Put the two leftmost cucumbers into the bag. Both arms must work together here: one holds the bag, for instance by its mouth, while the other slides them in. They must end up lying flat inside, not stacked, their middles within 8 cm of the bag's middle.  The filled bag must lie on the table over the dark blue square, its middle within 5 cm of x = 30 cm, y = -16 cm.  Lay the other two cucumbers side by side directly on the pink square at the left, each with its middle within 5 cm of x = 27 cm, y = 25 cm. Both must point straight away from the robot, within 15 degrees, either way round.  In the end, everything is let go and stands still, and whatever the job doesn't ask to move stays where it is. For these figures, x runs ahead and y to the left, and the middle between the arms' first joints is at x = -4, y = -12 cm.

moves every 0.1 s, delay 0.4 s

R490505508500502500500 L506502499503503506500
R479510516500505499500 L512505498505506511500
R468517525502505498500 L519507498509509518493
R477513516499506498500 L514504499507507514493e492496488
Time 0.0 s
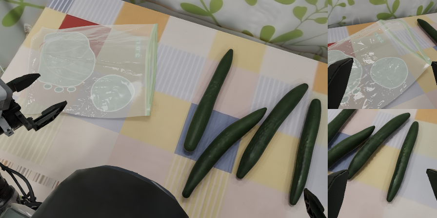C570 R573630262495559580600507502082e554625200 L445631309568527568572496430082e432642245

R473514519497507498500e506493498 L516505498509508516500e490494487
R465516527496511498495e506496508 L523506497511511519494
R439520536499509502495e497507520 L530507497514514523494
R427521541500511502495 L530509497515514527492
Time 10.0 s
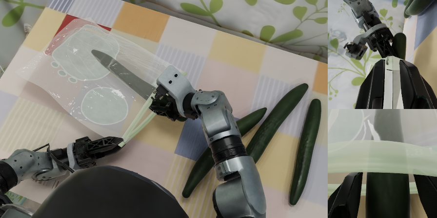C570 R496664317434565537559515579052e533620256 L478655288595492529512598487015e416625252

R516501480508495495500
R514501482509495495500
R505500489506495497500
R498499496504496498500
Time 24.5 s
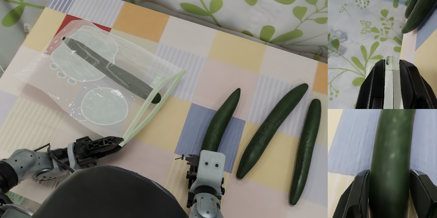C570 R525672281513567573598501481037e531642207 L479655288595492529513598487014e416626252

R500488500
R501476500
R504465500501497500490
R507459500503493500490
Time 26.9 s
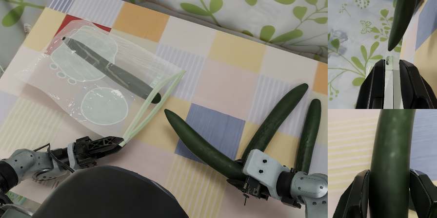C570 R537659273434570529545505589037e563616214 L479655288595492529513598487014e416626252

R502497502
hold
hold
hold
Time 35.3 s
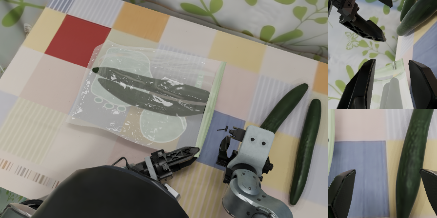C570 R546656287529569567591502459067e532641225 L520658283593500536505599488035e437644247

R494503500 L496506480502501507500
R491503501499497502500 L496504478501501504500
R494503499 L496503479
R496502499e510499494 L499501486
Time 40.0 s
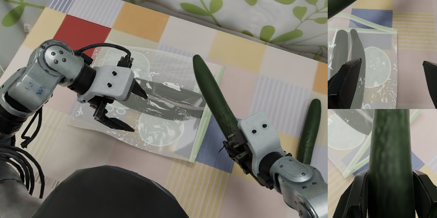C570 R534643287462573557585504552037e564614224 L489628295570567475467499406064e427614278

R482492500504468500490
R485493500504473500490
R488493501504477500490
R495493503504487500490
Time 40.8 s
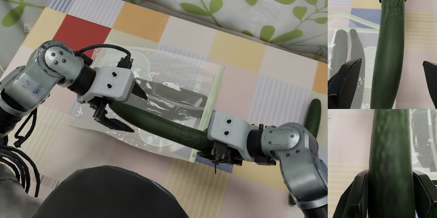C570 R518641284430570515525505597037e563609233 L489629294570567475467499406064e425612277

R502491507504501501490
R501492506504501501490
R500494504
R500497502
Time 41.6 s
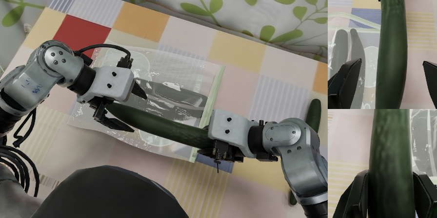C570 R518640285429569515523502597037e563608234 L489629294570567476467500405064e425611277

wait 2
L508507498
L516514495
L522521492499500501490
L523524491500500502490
L519522493501500502488
L515519494501500502492
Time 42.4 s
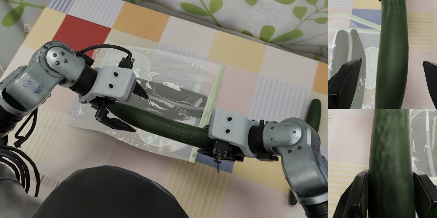C570 R518639285429569515523502597037e563608234 L490630294571566475468499405064e426612278

L508511497501499501460
L504505499501500501460
L501502500501500501463
L501502500501500501463
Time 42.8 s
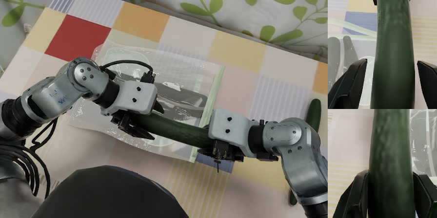C570 R518639285429569515523502597037e563608234 L498637291570566474467498406050e430617279

R499500500500500500526 L501502500501500500463
R500500500500500500526 L501502500
R509493497499500500522
R520488494498502500505 L501497499
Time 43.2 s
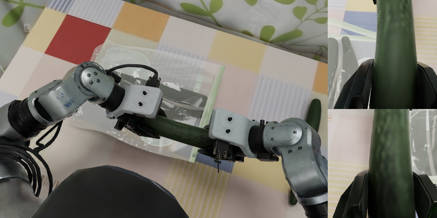C570 R518639285430569515523502597037e563608234 L499638291570567475468498405037e431618280

R532485491499508500500 L487496505501500499490
R538487489499513500500 L474495511501498499490
R543496484499521500500 L459495518500492499490
R545501483499526501500 L454493521501487498490
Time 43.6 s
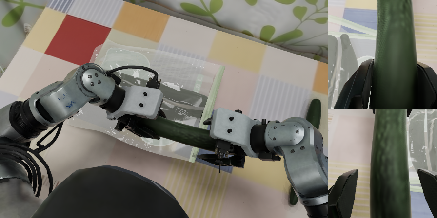C570 R520637285429569516523501597062e563607232 L499639291569568475468498405037e431618279

R545507484500531501500 L449493524501478497490
R544508487502534501500 L449491527503472496490
R542512489502536500500 L448490531504466497490
R540512492503538499500 L448489533505463497490
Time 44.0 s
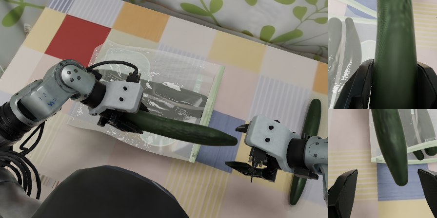C570 R534635280434570528541503591063e566602221 L488640295569569480475497403037e424616274

R538514496503539499500 L446491534504461498490
R538516497503540499500 L444494532503460499490
R538518497502541498500 L440499532503461500490
R539524491499542499500e496512487 L438505530502461501490
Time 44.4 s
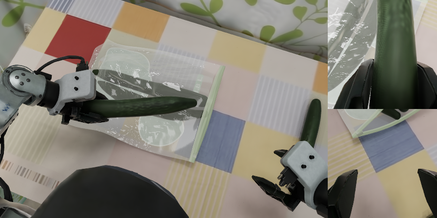C570 R550641273452571552576504565063e566596206 L469642302572569505510496401037e414614261

R537526488498540499500 L436515529501463501490
R536529485497539500500 L436522527500465502490
R530529483495533501500 L438533525500469502490
R525526484495528501500 L442538523500473502490e511518504
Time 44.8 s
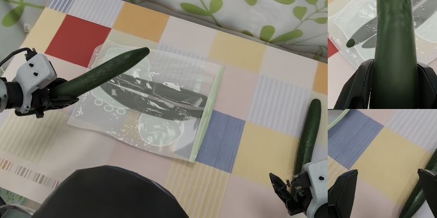C570 R563647272484569571598502520063e563596199 L450641313563567539554498416037e412618253

R516520485495517500500 L453545517499480502490
R507515488495508500500 L462547512499485503490
R503509490495502499500 L476543505499492503490
R501508491496501500500 L486538502500497503490
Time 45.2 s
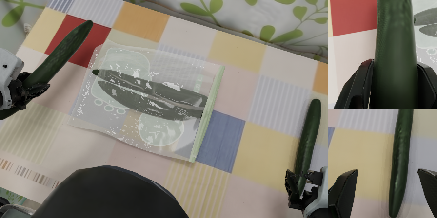C570 R574653271513567573598503480063e562602196 L431648322544566560582498442037e414623251

R501508492496500500500 L494527500
R501507492496500500500 L497519500500501503490
R501506494 L498508500
R501504496 L498502500
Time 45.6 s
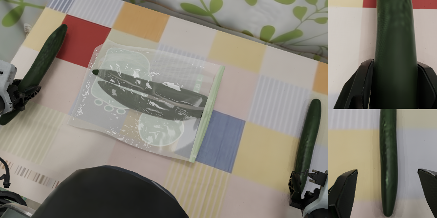C570 R577656269524568569594502466063e562605196 L417666327530567568593497462037e419629253

R501502498 L498501498
L498501498
L498501498
L498501499
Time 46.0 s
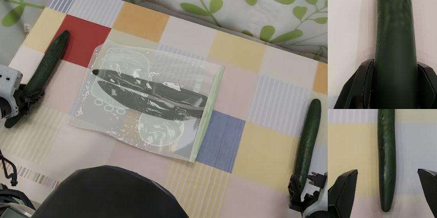C570 R578657268524570567594502465063e562604196 L417672327529567569593498462037e421631254

L498500499
L498501498
L499501498
L499501499
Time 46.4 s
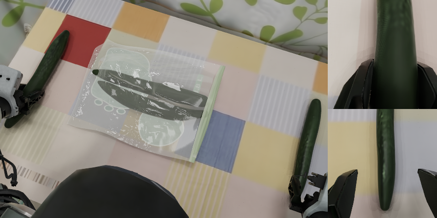C570 R578658267524571567594501465063e562604196 L417672327529567569592499462037e421631254

hold
hold
R502508508 L500500499500500500515
R505516515 L499500499500500500515
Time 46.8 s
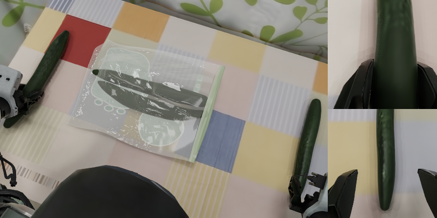C570 R578658267524571567594501465063e562605196 L416672327529567568592500461037e421631254

R508526520500500500494 L500500500500500500513
R509534518498500500494
R509534516497500499487 L499485497
R509532513497500499490 L497472492
R506525509497500499490 L503459489501504499507
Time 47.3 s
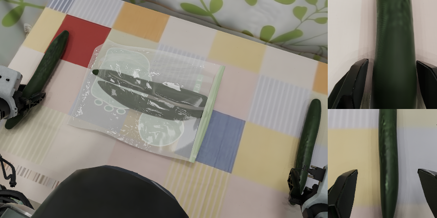C570 R579660272523569568594503465062e562609200 L416672327529568568592500462050e420631254

R505518507499500499494 L510453489501507497506
R502509504500499499460 L520456487501514497500
R501503503500499499460 L528459485501519497500
R499500503500499499471 L538467484501526498500
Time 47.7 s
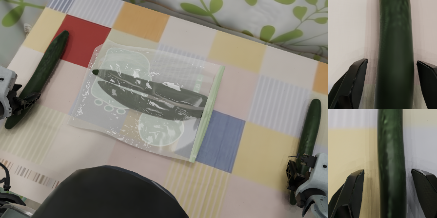C570 R581671279523570567594503465047e562617207 L415667325527569567592501461053e418629251

R498500502500499499472 L545472485501530498500
R497487503500498500472 L548476485501532498500
R495475503 L548479483500533498500
R487458505502493500490 L548480482500533498506
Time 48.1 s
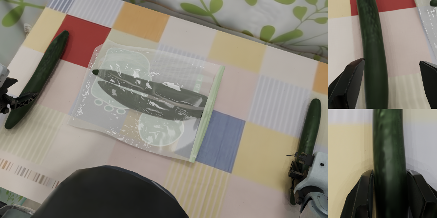C570 R583674280524571567594502465029e561619210 L420654320538569562585500448057e414623248

R480446510504489500490 L547480482500533498506
R468441512504482501490 L547480481499533498500
R459441512503478502490 L546481481499532499500
R453449512503473502490e504476499 L546482481498532499500
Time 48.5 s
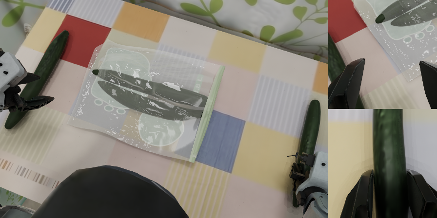C570 R582670278523573565594500467029e562616209 L437644315561568541556500417058e412617251

R451457511503470502490e503483503 L546483480498532498500
R452469511503468501490 L547485479497529498500
R456478510503467499490 L547489478496526499500e512481526
R454488508503465500490 L549494476496520500500e514487524
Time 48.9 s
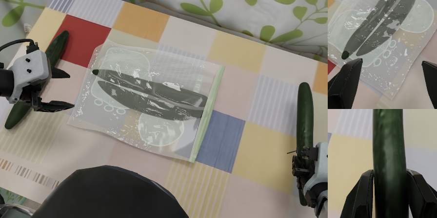C570 R575654280512572568599499484029e565606207 L452637310571568518523501403062e412613257

R455494505502465500490 L548499476495514500500
R455495506502465500490 L545504477494507500500
R454495505502464500490 L539505481495502501500
R456497504501465499490 L523505488496500501500
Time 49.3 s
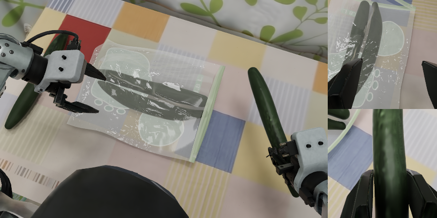C570 R555643283479571567596503527029e566601210 L472628303573567489482504402062e416607268

R458498503501465499490 L509503495
R459498504501467499490 L502501499
R460498503501467500490 L502498500
R467498503501472500490 L502498500
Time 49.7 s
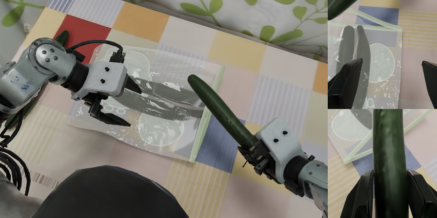C570 R541641285454569555579503562029e567602216 L487628297572567480472502404062e422607275

R472498502501476499490 L502497500
R484498502501486499490 L502498501
R493497502501493500490 L501498501
R498497502 L501498501
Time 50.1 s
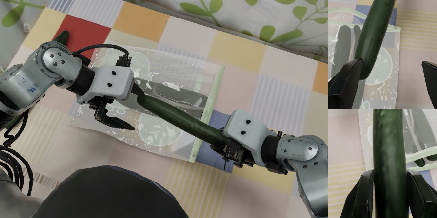C570 R525640286435569532547503588029e565606227 L488629295571568479472499404062e423607276

R497495503
R496494503503499501490
R496494503503499501490
R497495503
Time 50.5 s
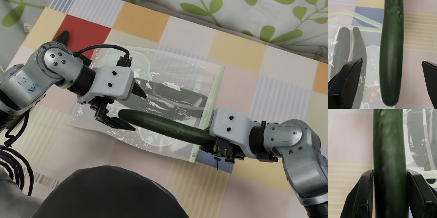C570 R520641286431570518529504596029e563607233 L489629295571567478472499404062e423608277

R497495502
R498497501
R499498500
hold
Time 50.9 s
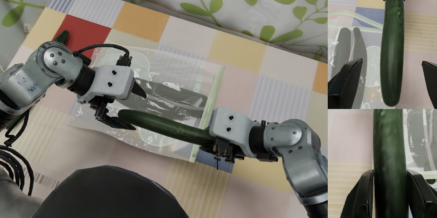C570 R519641286431570518528504596029e563607233 L489628295571567479472499404062e423608277

hold
hold
hold
L508508497
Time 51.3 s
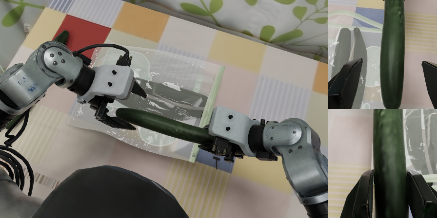C570 R519640286430569518527502596029e563607234 L489628295571567479472499404062e423608277

L516515495
L521522492500500502486
L522525492501500503486
L518523493501500503486
L514520495501500503492
L507512498501500502460
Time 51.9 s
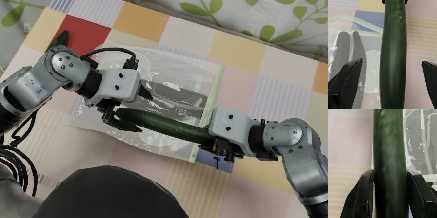C570 R519639286430569518527502596029e563607234 L493631294573565478472499404059e425610278

L502506499501500502460
L499503500501500502469
L499503500501500501469
R500500500500500500529 L499503500501500501469
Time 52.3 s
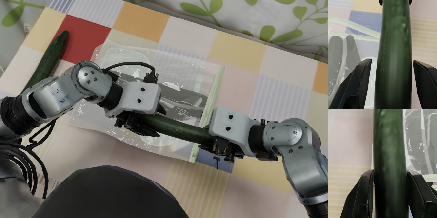C570 R519639286430569518527502596029e563607234 L500637292572566478472498404038e429614280

R500500500500500500529 L499503500
R508493499500500499526 L500502500
R516486496501499499508
R521483497506498497505 L488498505501500500490
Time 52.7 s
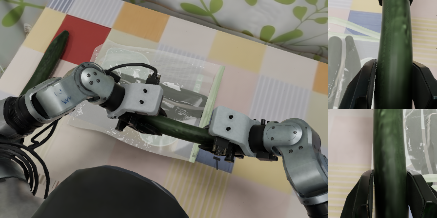C570 R519639286430569518527502596031e563606233 L500638292571567478472498404032e430615280

R522484500510498496500 L475496510501499499490
R518492504517496493500 L462495516501492499490
R514498508523494490500 L459492519501487498490
R510504512528493488500 L459491520501479497490
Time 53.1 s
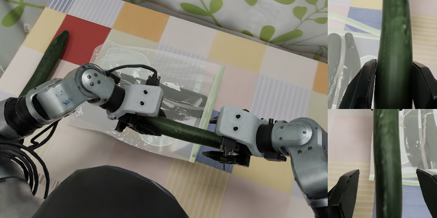C570 R522636286431569520527500596060e564605232 L499639292570568479473498404032e429614279

R508506514531492486500 L461490523502474495490e476495468
R507507515532492486494 L462490525504468496490e481504467
R507507515532492485494 L462488527506464496490
R507507515532492485494 L459490527505462498490
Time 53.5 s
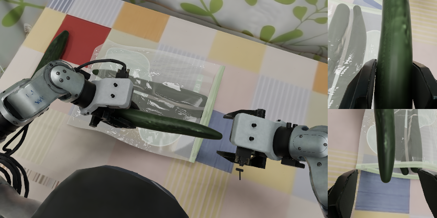C570 R528633287435569531521478595062e566603227 L484641297570570487486496401032e420611272

R507508515531492485500 L458492526504462499490
R507509514531492486500e495520495 L456498524503462500490
R507510513531493486500e494521496 L454505521501462500490
R509510513531493485495 L450515521500464500490
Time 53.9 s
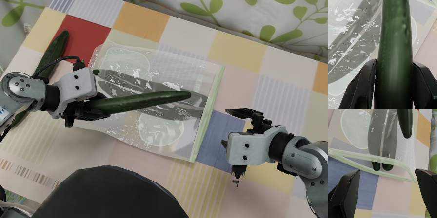C570 R530636293441563551507441580056e566607223 L469641304571569516526497403032e413612260

R509509513531493484495 L448523521500465500490
R507512512529493485495 L448535521500469501490
R506515511527493486500 L449543520500471502490
R502518510521495488500 L459547516500479502490
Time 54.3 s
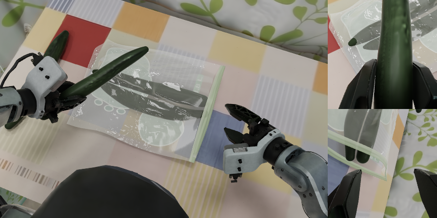C570 R532638298445548569490415551053e564613221 L454642313556567549567499426032e413619252

R499522510517496490500 L468549512500484502490
R494523508510497493500 L481543507500491502490
R493523507505498495500 L490538503500496502490
R495516503501499497500 L496527500
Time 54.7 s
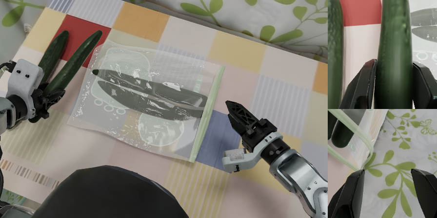C570 R533640303445528578473405515048e562618223 L437655320534567566590498456032e416627248

R498510501 L498519500
R499505499 L500510500
R499504499 L500504499
R498504499 L500503497
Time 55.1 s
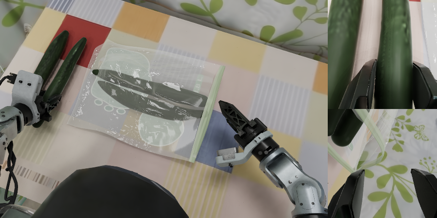C570 R531646307444522580466406502048e559622226 L430669322525568569594498467032e419632246

R498504499 L500503497
R499503499 L500503497
L500503497
L500503497
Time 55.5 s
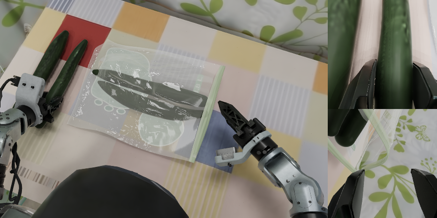C570 R531647307444522580465406502048e558623227 L430672323525567570594499467032e420633246

L500502497
L500502497
L500502498
hold
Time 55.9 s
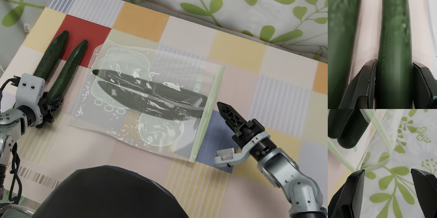C570 R531648307444523579465406502048e558623227 L430672323525567570594499467032e420633246

hold
hold
hold
R496501505 L499500499500500500514
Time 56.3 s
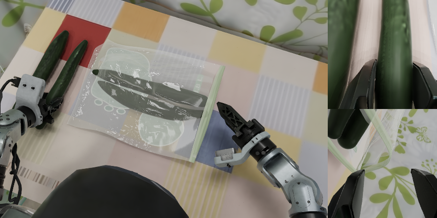C570 R531648307444523579465406502048e558623227 L430673322525567570594499466032e420633246

R492503511 L499500500500500500514
R489504515500500500492 L500499501501500500511
R490506517500500499492 L500497502
R490507517499500499491 L499483498
R491507516499500499495 L497469493
R492506514 L497451490502500499507
R493505512 L498440490504500498507
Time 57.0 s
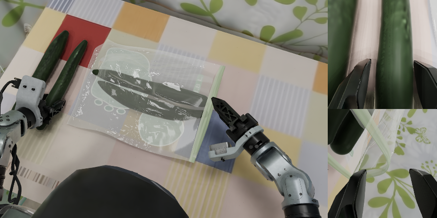C570 R528649311443521579466406501042e556624231 L430673321525568569594499466044e420632246

R496502507500500499464 L499434491506500497520
R499501503500500499464 L499433493507500496517
R500499501500500499479 L499441495507499496517
R501502500499500499488 L500449496507499496509
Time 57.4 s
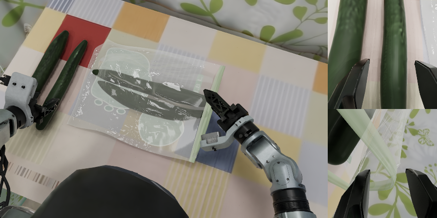C570 R524651316443522579466406502036e553625236 L428662319525568569594501466048e417629244

R501500501499500499488 L500470497504499497505
R501498501499500499488 L500486498
R506497497 L499497499
R511496494499501499490
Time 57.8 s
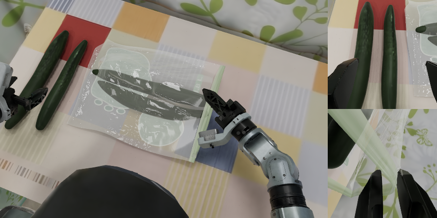C570 R523650317442521579466406500013e552625238 L428640317527561575594501466072e414624243

R521496488499503499490
R527496484499504499490
R537497480500505500490
R541497478500506500490 Le497495495
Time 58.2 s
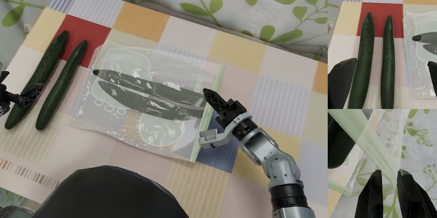C570 R524650317442521579466406500013e553624237 L428635317527558577594500466075e413623244

R546498476500507500490 Le497494495
R547498475500507500490
R546498476500507500490
R545500477500507500490
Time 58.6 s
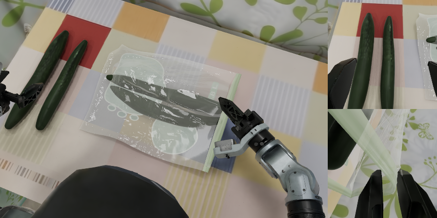C570 R533649311445522581466406502013e557622231 L428635316527558576594500466075e413623244

R540501480500507499490
R535502482499506499490
R527503487499504498490
R522503490499503499490
